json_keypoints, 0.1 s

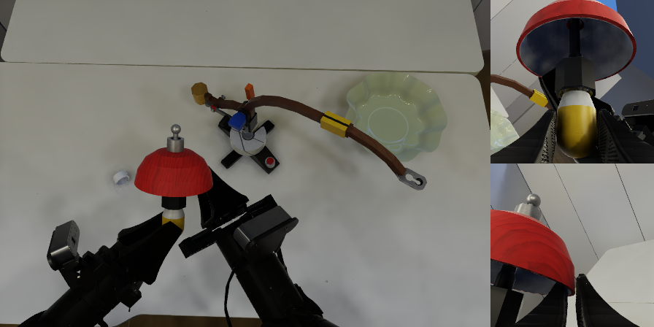R 292 54 346, 80 59 15, 59 -69 -42, 4. L 226 94 337, 69 -67 27, -60 -33 72, 27. Camera 106 -16 863, 38 3 -93, 9 -100 0
{"right": {"points": [196.1, -17.0, 328.5, 284.6, 61.7, 351.0, 298.5, 45.4, 341.0]}, "left": {"points": [142.6, 174.5, 304.9, 211.3, 86.1, 354.3, 239.9, 101.9, 320.0]}}

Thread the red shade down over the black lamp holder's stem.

{"right": {"points": [183.0, -15.9, 315.9, 272.7, 61.4, 337.3, 284.4, 47.6, 328.8]}, "left": {"points": [142.5, 174.4, 305.1, 214.4, 87.8, 350.5, 236.3, 99.9, 324.3]}}
